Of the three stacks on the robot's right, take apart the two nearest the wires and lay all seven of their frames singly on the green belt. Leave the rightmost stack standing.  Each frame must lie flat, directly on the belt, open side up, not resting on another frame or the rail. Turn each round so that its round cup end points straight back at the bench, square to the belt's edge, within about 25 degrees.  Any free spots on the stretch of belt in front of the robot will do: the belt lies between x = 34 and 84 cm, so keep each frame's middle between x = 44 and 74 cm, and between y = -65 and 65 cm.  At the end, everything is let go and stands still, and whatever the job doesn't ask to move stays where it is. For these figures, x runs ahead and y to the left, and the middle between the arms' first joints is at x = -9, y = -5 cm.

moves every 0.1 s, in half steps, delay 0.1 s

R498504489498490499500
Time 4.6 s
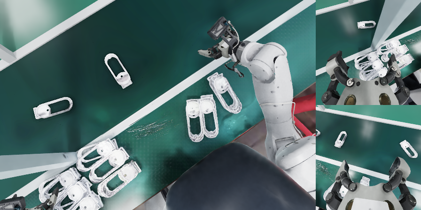C581 R546741348437556554565501576121e610735246 L402741213485559579598497521121e479723132

R495508478498480499500
R493520455497458493500
R491532434495438490500
R490542412495418485492
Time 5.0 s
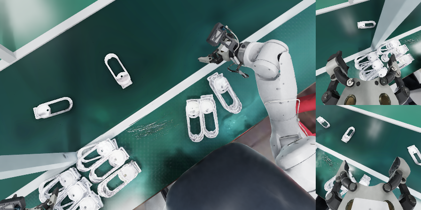C581 R543742341426557536545501589121e616732249 L402741213485559579598497521121e479723132

R489548397498404482492e605422585
R490552391501398479484e652324644
R494556389504394479484
R511568388509392472484e536196715
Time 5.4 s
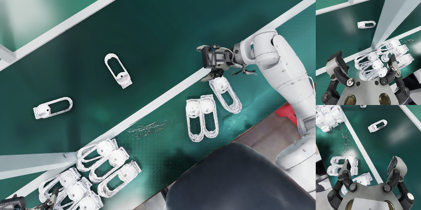C581 R536748321422561489485499599107e633717265 L402741213485559579598497521121e479723132

R532560407504412476484e495242671
R559574391507392471484e436236671
R584590376512368467484e384242666
R600602358519344464484e339264655
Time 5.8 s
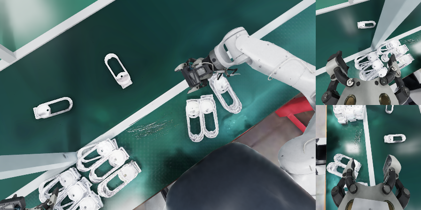C581 R521751305431563464450494586084e631698287 L402741213485559579598497521121e479723132

R619614351526326460484e305284640
R635618352536312456484e270300622
R648616379538320456484e269314598
R656610411543334456484e274332572
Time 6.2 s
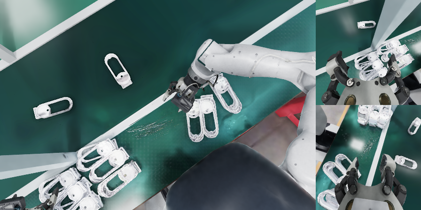C581 R513758283452565441417487554062e615686300 L402741213485559579598497521121e479723132

R654590462539368459484e314356543
R627560507530412465484e363386520
R571526530519460479484e427434505
R517506518509490494485
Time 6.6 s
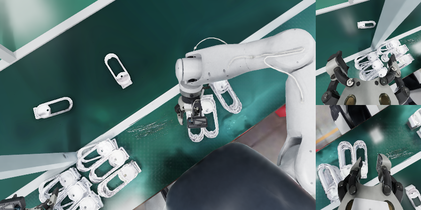C581 R532771273504579439400499493039e590669308 L402741213485559579598497521121e479723132

R501500503500498500491
hold
hold
hold
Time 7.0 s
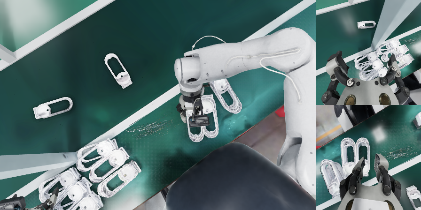C581 R533772274506580440400501490028e588667307 L402741213485559579598497521121e479723132

hold
R503518499
R505534496
R509550494
R506556494e464518496
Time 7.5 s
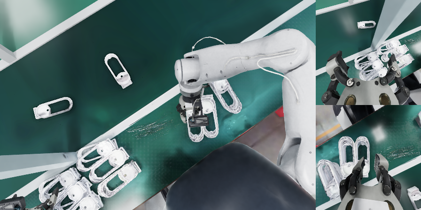C581 R533776274506580440400500490028e586669307 L402741213485559579598497521121e479723132

R505558496e461520494
R507558497
R505544496
R505530496
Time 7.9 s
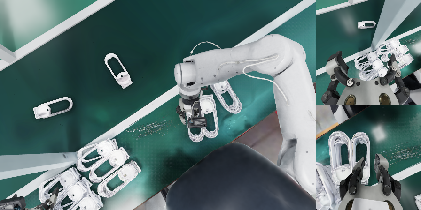C581 R534786274506580440400500490028e581673306 L402741213485559579598497521121e479723132

R502514497500498500492
R502506497500498500492
R502502497500500500484e488494500
R502502497500500500486e489494498
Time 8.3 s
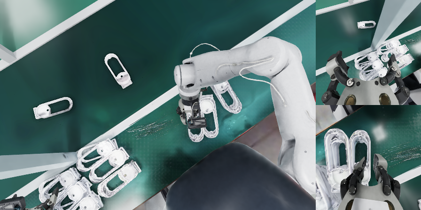C581 R534789274506580440401500490019e580675306 L402741213485559579598497521121e479723132

R503500499501498498488
R500500500500500500492
R498500499500500500494
R498500499500500500495
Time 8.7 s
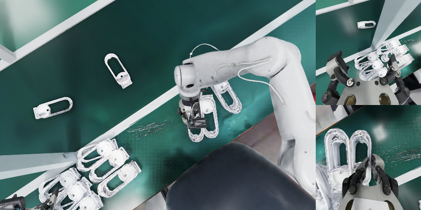C581 R534789274507580441401501489006e579674306 L402741213485559579598497521121e479723132

R501500498500500500495
hold
hold
R499488502
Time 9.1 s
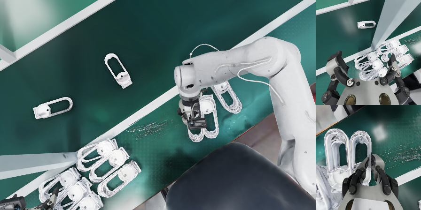C581 R534789273507580441401501489006e579674306 L402741213485559579598497521121e479723132

R499476502
R487456506500510500495
R476444508500520500495
R444458520499544502495
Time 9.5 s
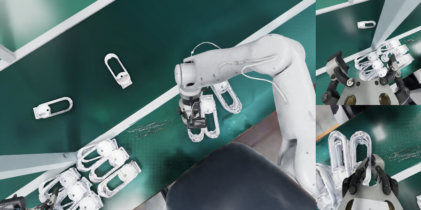C581 R533783274505580440400501494006e581671306 L402741213485559579598497521121e479723132

R421478530499564502495e527498503
R397494540499586502495e528514501
R383500548500598500495
R377500549497604501495
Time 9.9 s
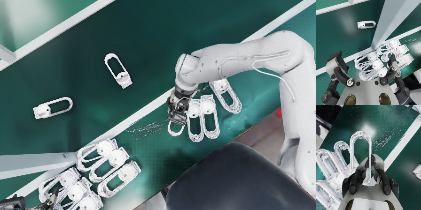C581 R514779281473580446411500545006e586671307 L402741213485559579598497521121e479723132

R378500544496604502495
R378502540496604502495e500552493
R379502536497602501495e480566487
R375502531496602502495
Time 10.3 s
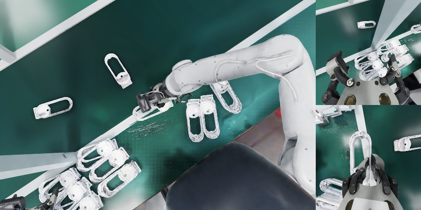C581 R488779295442579482469499595006e586679306 L402741213485559579598497521121e479723132

R371502526495602504495
R372512524497598505495
R374522521498594503495
R394536512496576502495e374588396
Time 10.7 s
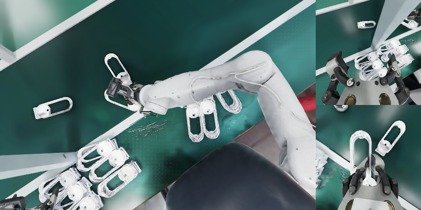C581 R465780306444578528543499590006e570693298 L402741213485559579598497521121e479723132

R412544502498560503495e384572381
R452550497496538502495
R472542489497518501495
R491528496498508499495
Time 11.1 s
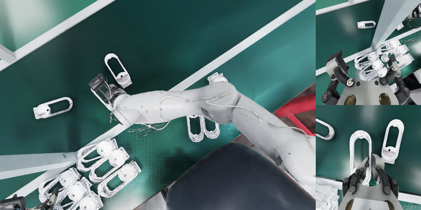C581 R451788309456577546573500569006e550704280 L402741213485559579598497521121e479723132

R497518498
R498508496
R499504497
hold
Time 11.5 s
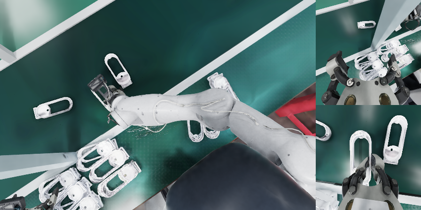C581 R450791309458578547574500567006e547706276 L402741213485559579598497521121e479723132

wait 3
R499514497
R499526497
R502536497
R501538498
